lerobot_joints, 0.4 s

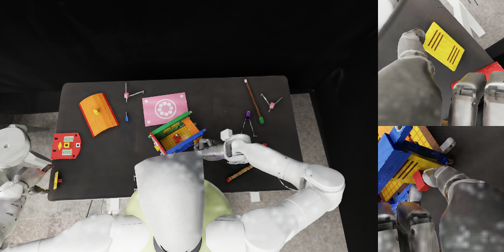R joints 68 -61 -10 108 141 -33 -1, 375 -95 89, 72 45 -52, 52 -85 -1, 10, tips -37 -84 195, -35 -100 194, -20 -74 103, 1 -77 96, 20 -84 87. L joints 58 -105 -12 88 -115 -19 17, 231 590 61, 0 11 -99, 100 3 1, 86, tips -58 45 202, -58 146 202, -20 74 102, 0 76 96, 18 82 86. Camera 58 -20 1217, 33 -2 -94, -3 -100 1
{"right_j1.pos": 67.9, "right_j2.pos": -61.2, "right_j3.pos": -10.1, "right_j4.pos": 108.2, "right_j5.pos": 140.9, "right_j6.pos": -33.0, "right_j7.pos": -1.1, "right_grip.pos": 11, "right_thumb_x.pos": -37.3, "right_thumb_y.pos": -83.8, "right_thumb_z.pos": 194.7, "right_index_x.pos": -35.1, "right_index_y.pos": -99.8, "right_index_z.pos": 194.0, "right_middle_x.pos": -19.8, "right_middle_y.pos": -74.2, "right_middle_z.pos": 102.7, "right_ring_x.pos": 0.9, "right_ring_y.pos": -77.1, "right_ring_z.pos": 96.3, "right_little_x.pos": 20.2, "right_little_y.pos": -84.1, "right_little_z.pos": 86.8, "left_j1.pos": 57.9, "left_j2.pos": -105.5, "left_j3.pos": -12.2, "left_j4.pos": 87.5, "left_j5.pos": -115.1, "left_j6.pos": -18.7, "left_j7.pos": 17.0, "left_grip.pos": 91, "left_thumb_x.pos": -57.7, "left_thumb_y.pos": 44.9, "left_thumb_z.pos": 202.0, "left_index_x.pos": -58.0, "left_index_y.pos": 145.9, "left_index_z.pos": 201.8, "left_middle_x.pos": -19.7, "left_middle_y.pos": 73.8, "left_middle_z.pos": 101.6, "left_ring_x.pos": 0.2, "left_ring_y.pos": 75.7, "left_ring_z.pos": 96.3, "left_little_x.pos": 17.6, "left_little_y.pos": 81.8, "left_little_z.pos": 86.1}

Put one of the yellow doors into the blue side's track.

{"right_j1.pos": 66.4, "right_j2.pos": -61.8, "right_j3.pos": -9.9, "right_j4.pos": 108.2, "right_j5.pos": 135.9, "right_j6.pos": -31.2, "right_j7.pos": -5.6, "right_grip.pos": 0, "right_thumb_x.pos": -37.4, "right_thumb_y.pos": -83.6, "right_thumb_z.pos": 194.8, "right_index_x.pos": -35.1, "right_index_y.pos": -99.7, "right_index_z.pos": 194.0, "right_middle_x.pos": -19.7, "right_middle_y.pos": -74.1, "right_middle_z.pos": 102.8, "right_ring_x.pos": 0.9, "right_ring_y.pos": -77.1, "right_ring_z.pos": 96.3, "right_little_x.pos": 20.2, "right_little_y.pos": -84.1, "right_little_z.pos": 86.8, "left_j1.pos": 57.9, "left_j2.pos": -105.5, "left_j3.pos": -12.2, "left_j4.pos": 87.5, "left_j5.pos": -115.1, "left_j6.pos": -18.7, "left_j7.pos": 17.0, "left_grip.pos": 93, "left_thumb_x.pos": -57.6, "left_thumb_y.pos": 45.1, "left_thumb_z.pos": 202.1, "left_index_x.pos": -57.8, "left_index_y.pos": 145.4, "left_index_z.pos": 201.9, "left_middle_x.pos": -19.6, "left_middle_y.pos": 73.7, "left_middle_z.pos": 101.6, "left_ring_x.pos": 0.2, "left_ring_y.pos": 75.7, "left_ring_z.pos": 96.3, "left_little_x.pos": 17.6, "left_little_y.pos": 81.8, "left_little_z.pos": 86.1}
